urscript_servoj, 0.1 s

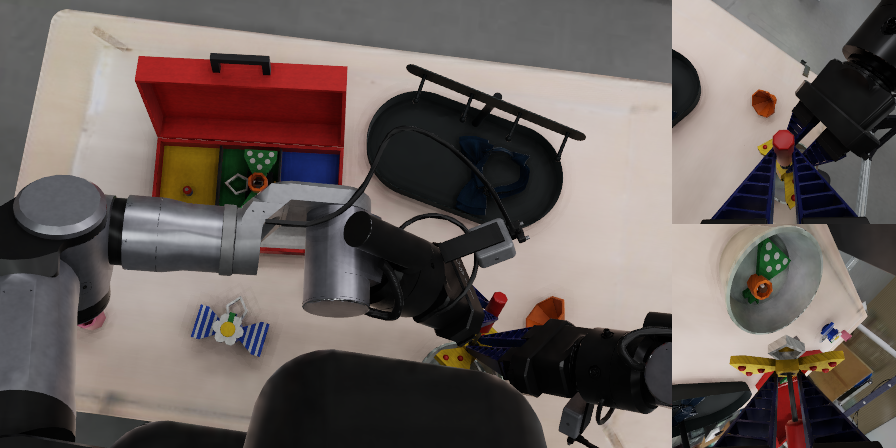R joints 5 -54 22 -103 -94 54 49, 204 -167 130, 2 68 -73, -62 58 53, 22. L joints -60 28 -76 -99 64 39 67, 244 -164 198, -5 -71 -70, -83 -37 43, 18. Camera 137 10 1222, 18 2 -98, 14 -99 0
servoj([0.0924, -0.9369, 0.3802, -1.7913, -1.6366, 0.9475, 0.8609]) # right
rq_move(201) # right
servoj([-1.0430, 0.4905, -1.3194, -1.7255, 1.1104, 0.6868, 1.1773]) # left
rq_move(211) # left

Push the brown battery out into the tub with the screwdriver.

servoj([0.1043, -0.9398, 0.3982, -1.7732, -1.6154, 0.9736, 0.8606]) # right
rq_move(255) # right
servoj([-1.1165, 0.5333, -1.3186, -1.7207, 1.1825, 0.7352, 1.2523]) # left
rq_move(255) # left
